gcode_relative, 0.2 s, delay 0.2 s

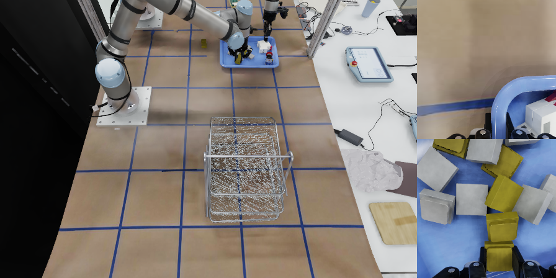R 597 -62 23, 0 -4 -100, 94 -35 1, 30. L 775 122 20, -1 -26 -96, -2 -96 26, 16. Camera 430 -1127 988, 0 49 -87, 100 0 -1

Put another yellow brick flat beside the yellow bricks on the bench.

T1 G91 G1 X0.4 Y0.1 Z11.1 A0.4 B0.1 C6.3 S16.8
T2 G91 G1 X0.0 Y0.0 Z0.0 A0.0 B0.0 C0.0 S0.4
